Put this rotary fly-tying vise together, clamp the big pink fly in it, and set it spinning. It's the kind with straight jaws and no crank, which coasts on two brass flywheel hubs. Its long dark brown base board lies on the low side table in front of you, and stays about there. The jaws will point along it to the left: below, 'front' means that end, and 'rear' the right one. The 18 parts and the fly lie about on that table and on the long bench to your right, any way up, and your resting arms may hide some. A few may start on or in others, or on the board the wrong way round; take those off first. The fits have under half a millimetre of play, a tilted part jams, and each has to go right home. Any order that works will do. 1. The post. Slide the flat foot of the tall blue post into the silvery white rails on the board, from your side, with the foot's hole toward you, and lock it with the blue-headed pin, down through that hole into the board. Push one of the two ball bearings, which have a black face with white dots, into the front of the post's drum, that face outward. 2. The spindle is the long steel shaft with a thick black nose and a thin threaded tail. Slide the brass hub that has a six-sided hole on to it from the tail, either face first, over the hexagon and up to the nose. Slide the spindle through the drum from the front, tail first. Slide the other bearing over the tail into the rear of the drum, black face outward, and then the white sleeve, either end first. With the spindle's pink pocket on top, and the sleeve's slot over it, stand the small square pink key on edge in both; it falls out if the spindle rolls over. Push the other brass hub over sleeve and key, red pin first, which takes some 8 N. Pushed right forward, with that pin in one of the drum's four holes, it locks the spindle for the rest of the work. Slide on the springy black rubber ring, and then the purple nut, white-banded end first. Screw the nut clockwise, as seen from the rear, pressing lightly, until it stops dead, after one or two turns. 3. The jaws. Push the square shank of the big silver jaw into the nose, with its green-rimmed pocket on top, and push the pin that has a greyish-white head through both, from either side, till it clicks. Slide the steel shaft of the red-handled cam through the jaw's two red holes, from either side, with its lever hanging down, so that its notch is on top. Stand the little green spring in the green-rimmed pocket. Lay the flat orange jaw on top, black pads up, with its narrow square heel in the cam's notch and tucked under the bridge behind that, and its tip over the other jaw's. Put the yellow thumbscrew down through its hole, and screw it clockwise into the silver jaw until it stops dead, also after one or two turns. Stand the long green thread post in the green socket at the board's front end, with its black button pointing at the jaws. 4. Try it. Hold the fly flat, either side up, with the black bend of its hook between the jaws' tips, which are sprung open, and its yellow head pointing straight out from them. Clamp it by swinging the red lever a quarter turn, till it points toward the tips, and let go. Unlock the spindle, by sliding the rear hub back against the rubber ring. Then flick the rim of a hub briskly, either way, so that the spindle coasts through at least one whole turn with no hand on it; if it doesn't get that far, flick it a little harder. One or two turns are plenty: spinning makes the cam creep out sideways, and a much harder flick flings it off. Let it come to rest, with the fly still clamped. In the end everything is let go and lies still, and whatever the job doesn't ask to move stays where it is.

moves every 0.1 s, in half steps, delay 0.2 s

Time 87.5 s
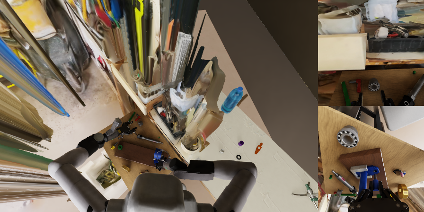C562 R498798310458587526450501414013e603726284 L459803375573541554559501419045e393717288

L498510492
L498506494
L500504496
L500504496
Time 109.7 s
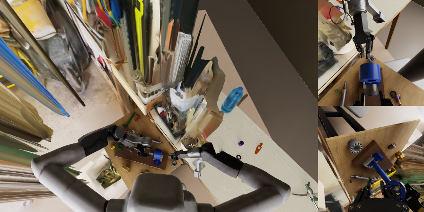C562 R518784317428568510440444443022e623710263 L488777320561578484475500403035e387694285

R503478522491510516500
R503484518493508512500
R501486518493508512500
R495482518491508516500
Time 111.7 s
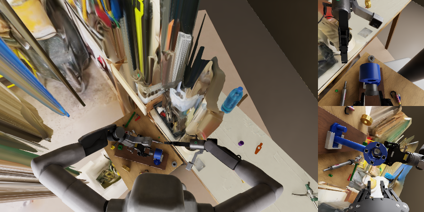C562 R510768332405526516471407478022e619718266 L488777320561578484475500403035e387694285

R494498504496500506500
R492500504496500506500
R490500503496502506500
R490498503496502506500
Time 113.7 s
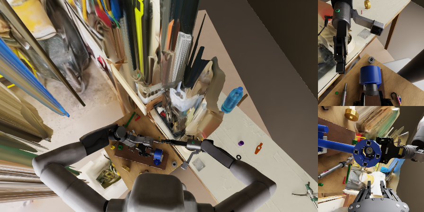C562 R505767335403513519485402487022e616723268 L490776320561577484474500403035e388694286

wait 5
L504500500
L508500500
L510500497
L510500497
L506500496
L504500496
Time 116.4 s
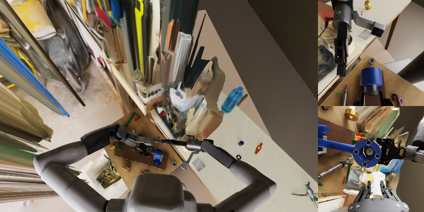C562 R505767335403513519485402486022e616723268 L491775321561577484474500403035e388694287

L494502500
L494502500
L496502500
L496502500
L496502500
L496502500
L496502500
L496502500
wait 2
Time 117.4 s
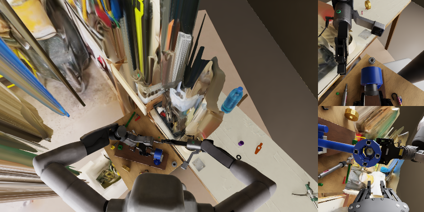C562 R505767335403513519485402486022e616723268 L490776321561577484474500403035e388694287

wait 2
L504500498500502498490
L508500496
L508502496
L510502496
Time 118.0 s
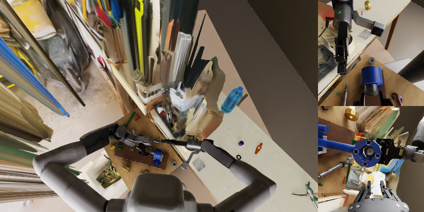C562 R505767335403513519485402486022e616723268 L490775321562577484474501404035e388694287

L508502496
L506500496
L506500496
L506500496
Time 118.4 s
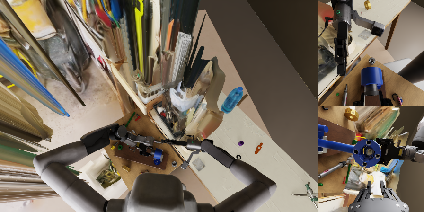C562 R505767335403513519485402486022e616723268 L491776321561577484473501404035e388694287

L504500498
L504500498
L504500498
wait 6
L494500500
L488500503
L486500503
L490500504
L494500504
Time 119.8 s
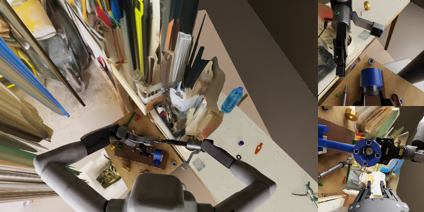C562 R505767335403513519485402486022e616723268 L491776320562577483473500404035e388694287

L494500504
L494500502
L496500502
L496500502
L494500502
L494500502
L496500502
L496500502
L496500502
L496500502
L496500502
L494500504
L492500504500498502490
L492500504
L496500502
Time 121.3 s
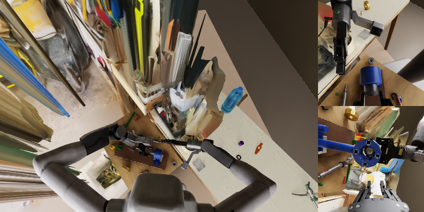C562 R505767335403513519485402486022e616723268 L490776321562577483473500404035e388694287

hold
hold
L502500498
L504500496
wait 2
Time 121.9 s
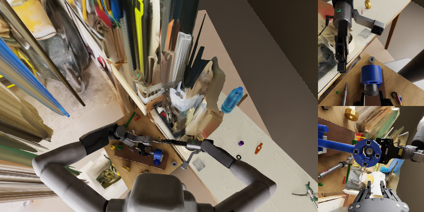C562 R505767335403513519485402486022e616723268 L489776321561577484474500403035e388694286

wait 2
L506500500
L512500497500500498490
L512500495
L510500496
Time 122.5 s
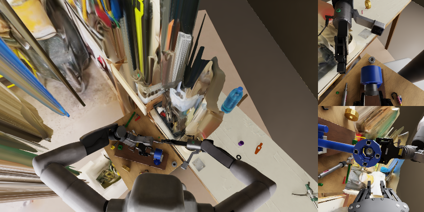C562 R505767335403513519485402486022e616723268 L490776321561577484474500403035e388694287

L508498498
L506498498
L504498498
L504498498
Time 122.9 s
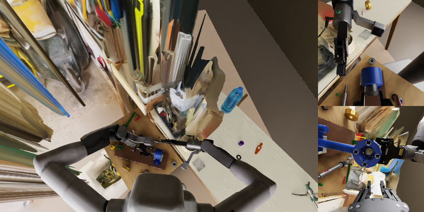C562 R505767335403513519485402486022e616723268 L491776320561577484474500403035e388694287

L504500498
L504500498
L504498498
L504498498
L504500498
L504500498
L504498498
L504498498
L504500498
L498500500
L492498502
L490500503
L492500504
L496500502
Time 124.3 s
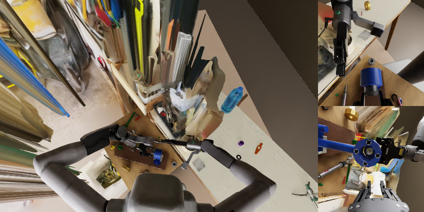C562 R505767335403513519485402486022e616723268 L491776320562577483474500403035e388694287

L496500502
L496500502
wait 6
L506500500
L512500497
L514500497
L510500496
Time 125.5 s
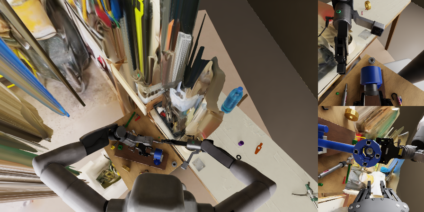C562 R505767335403513519485402486022e616723268 L490776321562577484474500403035e388694286

L506500496
L506500496
L506500496
L506498496
L506498496
L506498496
L504498498
L504498498
L504500498
L504500498
L504500498
L504500498
L504500498
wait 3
L504500498
L502500496
L504500496
L504500496
L504500496
L504500496
L504500496
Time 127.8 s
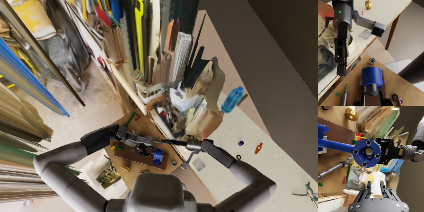C562 R505767335403513519485402486022e616723268 L491776321561577484474500403035e388694287

L504500496
L504500496
L504500496
L504500496
L504500496
L504500496
L504500496
L504500496
L504500496
L504500496
L504500496
L502500494
L504500494
L504500496
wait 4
L506502498
L510502496
L512502495
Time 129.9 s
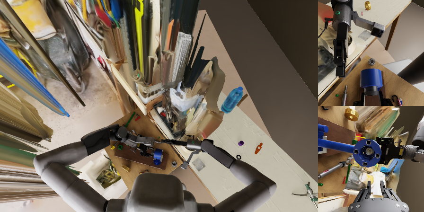C562 R505767335403513519485402486022e616723268 L492776320562577484474501403035e388694287

L514502493
L508500496
L502500496
hold
